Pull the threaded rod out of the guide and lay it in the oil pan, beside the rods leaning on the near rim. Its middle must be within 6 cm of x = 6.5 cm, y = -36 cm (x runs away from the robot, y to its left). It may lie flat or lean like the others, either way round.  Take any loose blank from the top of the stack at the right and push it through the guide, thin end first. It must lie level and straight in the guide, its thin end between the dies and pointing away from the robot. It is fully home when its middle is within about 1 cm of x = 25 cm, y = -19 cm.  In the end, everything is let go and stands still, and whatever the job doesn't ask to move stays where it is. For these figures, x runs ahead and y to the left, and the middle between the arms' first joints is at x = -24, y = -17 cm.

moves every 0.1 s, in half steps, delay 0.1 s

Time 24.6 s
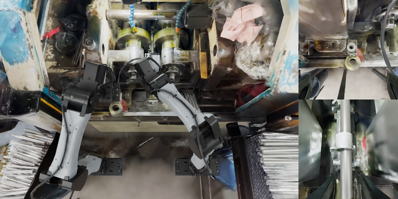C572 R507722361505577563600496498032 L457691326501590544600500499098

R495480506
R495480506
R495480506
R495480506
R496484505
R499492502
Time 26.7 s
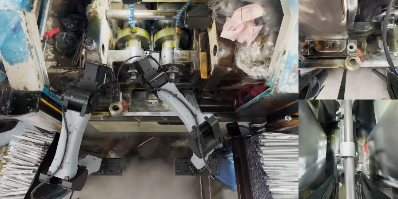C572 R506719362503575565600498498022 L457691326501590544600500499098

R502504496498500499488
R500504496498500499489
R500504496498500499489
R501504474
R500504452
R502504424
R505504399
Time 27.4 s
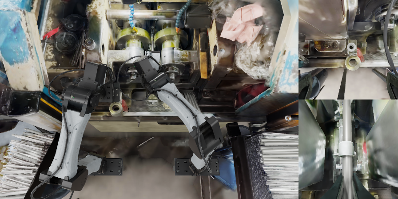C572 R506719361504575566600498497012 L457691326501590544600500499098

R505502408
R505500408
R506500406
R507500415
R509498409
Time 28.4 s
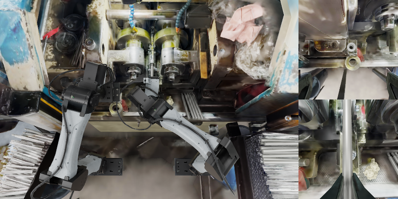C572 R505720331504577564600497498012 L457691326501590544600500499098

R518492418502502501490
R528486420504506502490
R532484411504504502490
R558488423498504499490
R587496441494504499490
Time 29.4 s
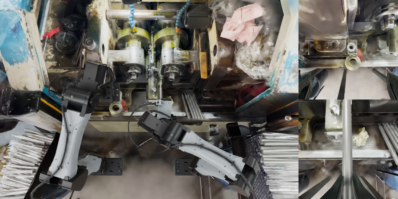C572 R517721308499583555600502499012 L457691326501590544600500499098

R578514479485490493490
R570522477483484494490
R569536479481482493490
R579544482478484494490
R567556485480482495490
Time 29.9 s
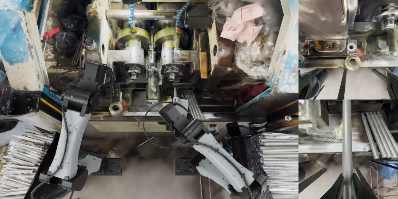C572 R534725307501589545600500496012 L457691326501590544600500499098

R545562488481478498490
R524558491487478500490
R505550504494480504490
R491542514502482505490
R489540519502486505490
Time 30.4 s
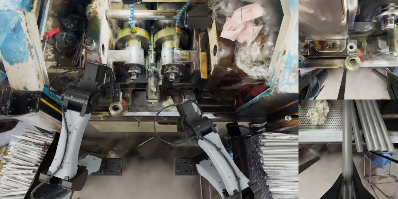C572 R544736304503595531600497500012 L457691326501590544600500499098

R492536518502488505490
R492528518505490504490
R491518514506492505490
R492516512506492505490
R495518511505494504490
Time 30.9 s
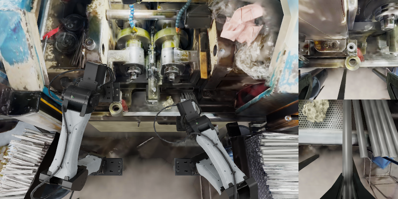C572 R544742306501596529600498503012 L457691326501590544600500499098

R496522509503494504490
R497524507503494504490
R497522507503494504490
R495516506505494503490
R495510506505494503490
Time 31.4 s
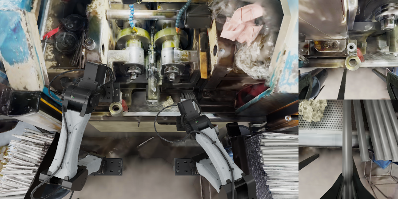C572 R544745306500596528600499503012 L457691326501590544600500499098

R493506506505494503490
R493504506505494503490
R494504504505494503490
R494504504505494503490
R494504504505494503490
R495504502505494503490
R495504502505494503490
R495504502505494503490
R495504502505494503490
R495504502505494503490
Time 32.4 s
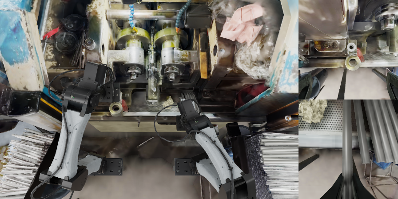C572 R544746307500596528600499503012 L457691326501590544600500499098

R495502502505494503490
R494496504505496503490
R496494505
R496496503
R498496504
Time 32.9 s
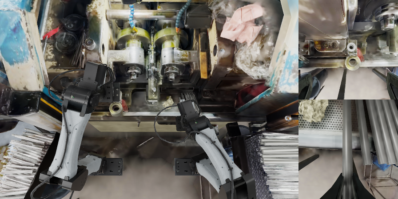C572 R544746307499596529600499505012 L457691326501590544600500499098

R497496501
R497496501
R497496501
R497496501
R497496501
R497496501
R499496502
R499496502
R498502504
R497506505
R498510508
R498514508
R499516511
R501518512
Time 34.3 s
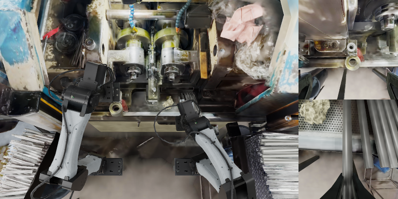C572 R544747308499595531600500506012 L457691326501590544600500499098

R501520512
R501520512
R500518509
R501520507
R501520507
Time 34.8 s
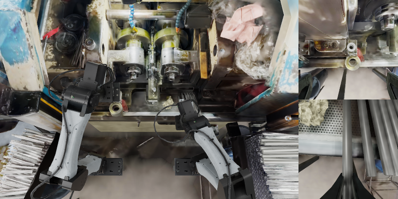C572 R544750309499595530600500506012 L457691326501590544600500499098

R501520507
R502522505
R502526501
R504528495
R504530491492500498490
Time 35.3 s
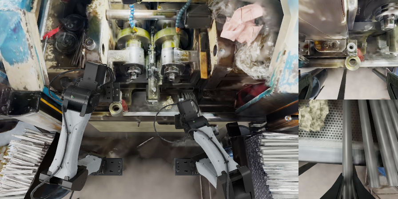C572 R543752312498594534600500506012 L457691326501590544600500499098

R506534487490500498490
R508536484488500497490
R508540477486500498490
R510544474484502497490
R500500500500500500490
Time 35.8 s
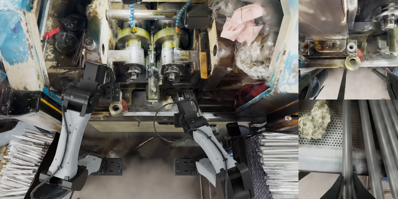C572 R542754315496593538600501506012 L457691326501590544600500499098

R500500500
hold
hold
R500502500500500500517
R500502500500500500517
R501502498500500500514
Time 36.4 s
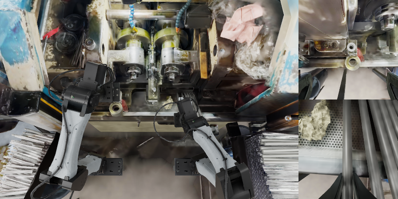C572 R542754315496592538600502506020 L457691326501590544600500499098

R502502496
R501504494
R501504494
R503504495
R503504495
R503504495
R503504495
R501504494
R501504494
R503504495
R503504495
R503504495
R501504494
R501504494
R501504494
R503504495
R503504495
R503504495
R503504495
R503504495
R503504495
R503504495
R501504494
R501504494
R503504495
R503504495
R503504495
R503504495
R501482487
R502462481
R508426468498504499500
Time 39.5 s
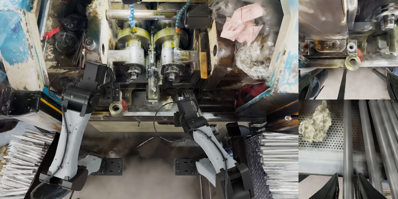C572 R542753315496592539600502506027 L457691326501590544600500499098

R511394461498506499500
R535386452500522496500
R562400438499536493500
R585428431496548489500
R595446434497556488500
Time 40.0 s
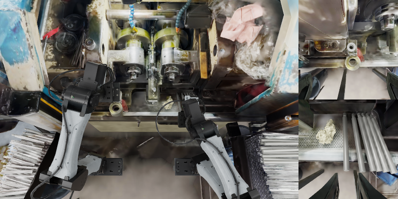C572 R545732311497588547600504499027 L457691326501590544600500499098

R600450441500560487500
R600450445501562487500
R600446447505562489500
R597444448507560490500
R594444449507558490500
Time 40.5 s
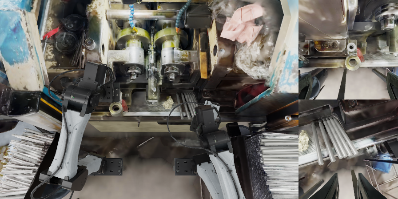C572 R561722303516586549594501467027 L457691326501590544600500499098

R592446450509556491500
R565462460504542491500
R563466459506540492494
R569464457508542493494
R582456452514550493500
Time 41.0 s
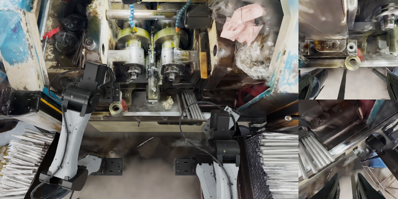C572 R576715297533581548580502440024 L457691326501590544600500499098

R579452453516548494500
R569458461517540497500
R565460469519538498500
R566456478524534496500
R564454486529532494500
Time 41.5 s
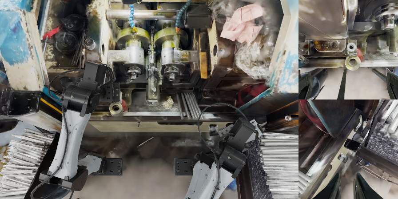C572 R592710285552578536550507414022 L457691326501590544600500499098

R567450489530532492500
R569450490531532490500
R573452490530532492500
R578452490528534491500
R580454489528534491500
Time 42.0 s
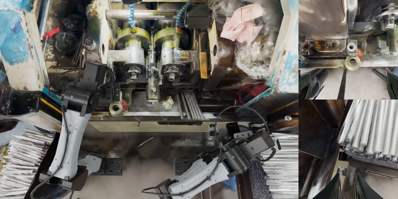C572 R605707277562573529522519404022 L457691326501590544600500499098

R579456492529534489500
R562458496525526489500
R553468505521518488500
R548478507518514489500
R548486507516512490500
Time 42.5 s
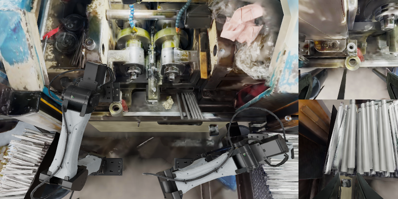C572 R616705274568569524505528404022 L457691326501590544600500499098

R544496505514512493500
R535504505511510496500
R528506506510506498500
R523506507508506497500
R523508507508504497500
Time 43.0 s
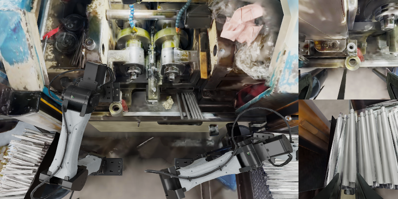C572 R621705275571567524502532405022 L457691326501590544600500499098

R523510507505504498500
R523510507505504498500
R522504506505504498500
R515502505505502498500
R513498506505502498500
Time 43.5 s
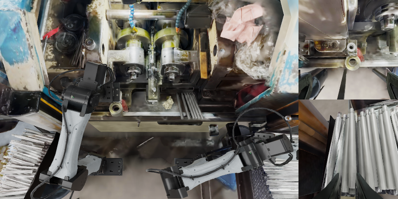C572 R623707275571567523501532405022 L457691326501590544600500499098

R511498505505502498500
R510498502505502498500
R510498502505502498500
R510500502505504498500
R510500502
R510500502
R509500504
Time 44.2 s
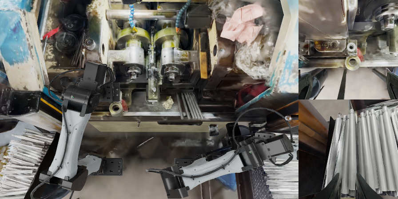C572 R623707275571566524501532405022 L457691326501590544600500499098

R511500505
R511500505
R509500504
R509498504
R509500504
R509500504
R509500504
R509500504
R509500504
R509500504
R509500504
R507498503
R505498503
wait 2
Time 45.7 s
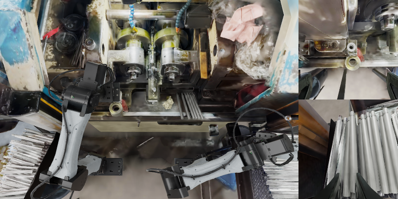C572 R624707276572565524500534406022 L457691326501590544600500499098

hold
R497506501499498502500
R493510501498498504500
R488514501497498505500
R485516500497498505500
R485518500497498507500
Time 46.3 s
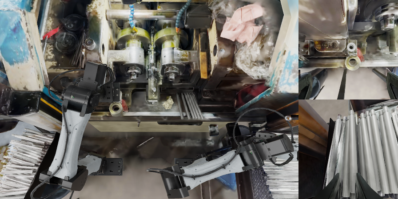C572 R624708276571566524500534406022 L457691326501590544600500499098

R487522499496498509500
R487524499498498510500
R487524499498498510500
R487526499495498511500
R489526499495498511500
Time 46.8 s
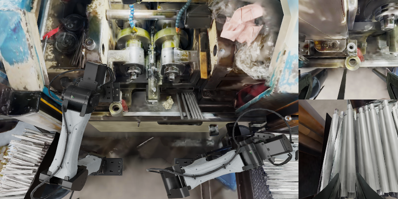C572 R623711275570568523499533406022 L457691326501590544600500499098

R489524499495498511500
R489526499495498511500
R489528499495498511500
R487530499496498514500
R487528499496498514500
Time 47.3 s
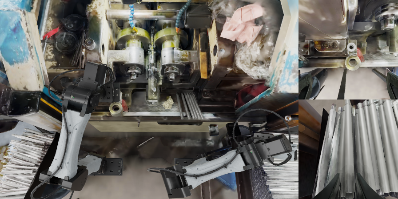C572 R623713275568570523498532405022 L457691326501590544600500499098

R489526499497498512500
R487526499495498511500
R487530499494498513500
R486534498493498515500
R500500500500500500500
R500500500
hold
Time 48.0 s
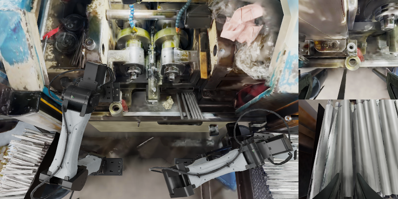C572 R624715276566571522498532405022 L457691326501590544600500499098

R499506502
R497508501
R496508500
R496508500498500504478
R495510502497500505478
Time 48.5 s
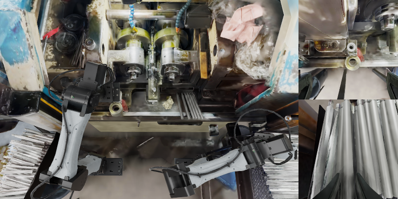C572 R624715276567571523498532405017 L457691326501590544600500499098

R494512499497500505489
R495510497497500505489
R495510497497500505489
R495510497
R494510499
R494508499
R494508499
R495508497
R494508499
R494508499
R494508499
R495508497
R495508497
R495506497
R494506499
R495506497
R495506497
R495506497
R494506499
R494506499
R495506497
R495506497
R495506497
R495506497
R494506499
R494506499
R493504497
R491484496498502499490
R490464493498502495490
R477438492493500490490
R466412488490498484490
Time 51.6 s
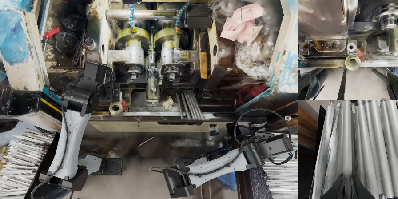C572 R624715276566571523498532405012 L457691326501590544600500499098

R443412489483488483490
R429420487477478483490
R417446488468470487490
R411468487464466492490
R412480490463462494490
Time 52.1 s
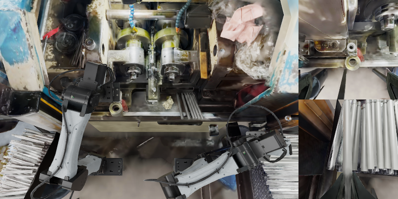C572 R612706277564573524511523403012 L457691326501590544600500499098

R416482487465462495490
R424484489469462495490
R430486489474462494490
R436494490478462496490
R439500494478462499490
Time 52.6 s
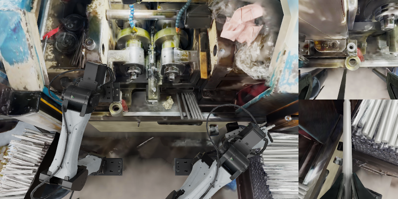C572 R594707280554579530541507409012 L457691326501590544600500499098

R444500496485462500490
R451498501489462499490
R455498501496464500490
R453500507497460501490
R447504510499458502490
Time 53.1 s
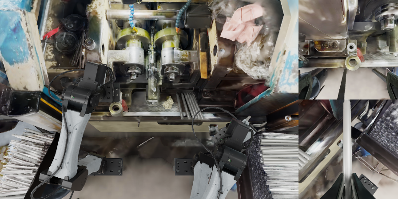C572 R582711282539585535566500425012 L457691326501590544600500499098

R440510514498454504490
R439514513497454505490
R442514511497460505490
R441512508500460504490
R439510509501460503490
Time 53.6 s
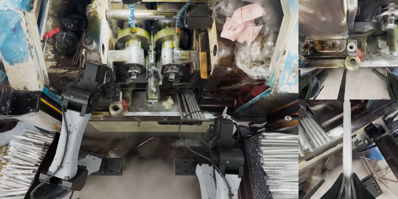C572 R569714287522588543589501453012 L457691326501590544600500499098

R439510509502462501490
R443506509503464499490
R445504514506468496490
R442502521509468495490
R434500529513472495490
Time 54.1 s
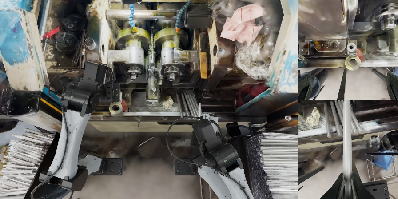C572 R553717288502589545599503488012 L457691326501590544600500499098

R429494540519478498490
R431490545522484501490
R429484549525492503490
R424482550529496505490
R416480552531498505490
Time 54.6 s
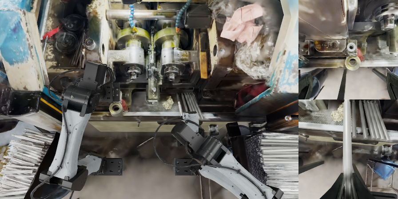C572 R538719291494588547599501510012 L457691326501590544600500499098

R443478546528504506490
R444474549530510507490
R438470553532512506490
R424466555536512508490
R441460550533512511490
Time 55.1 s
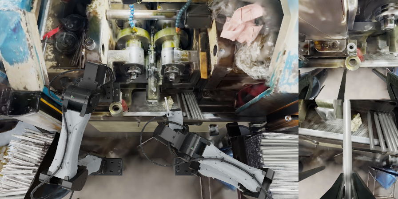C572 R525721296494585552599498514012 L457691326501590544600500499098

R441452561533514513490
R438444571536514517490
R442444568535512514490
R450450578532510513490
R463448584530510512490
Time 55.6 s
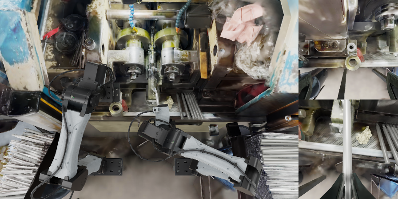C572 R513723304496580559599497511012 L457691326501590544600500499098

R473448578528508511490
R482450576525506507490
R488450569523502507490
R489452566522502506490
R488452558520500505490
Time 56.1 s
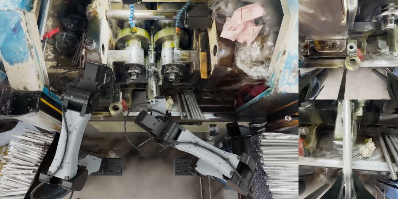C572 R511722314496577564600499507012 L457691326501590544600500499098

R483454550517500506490
R483454545517500506490
R485456542516500508490
R487456542515500507490
R487456542515500507490
